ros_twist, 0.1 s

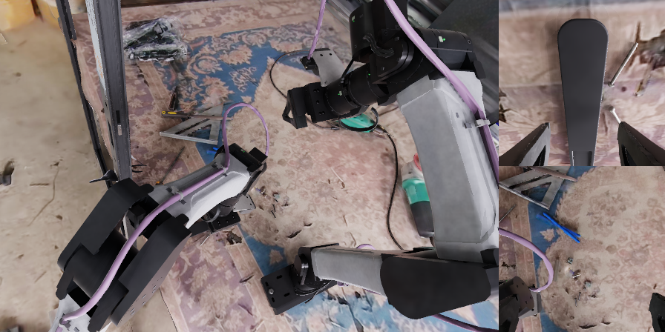R 276 -293 317, 46 1 -89, 0 -100 -1, 90. L 205 -87 42, -2 18 -98, -100 -7 1, 46. Camera 22 23 675, 40 -36 -84, -38 -90 20

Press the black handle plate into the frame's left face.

right_twist: {linear: {x: 0.000, y: 0.000, z: 0.000}, angular: {x: 0.00, y: 0.00, z: 0.00}}
right_gripper: {position: 0.090}
left_twist: {linear: {x: 0.000, y: 0.003, z: -0.033}, angular: {x: 0.03, y: 0.05, z: -0.06}}
left_gripper: {position: 0.046}
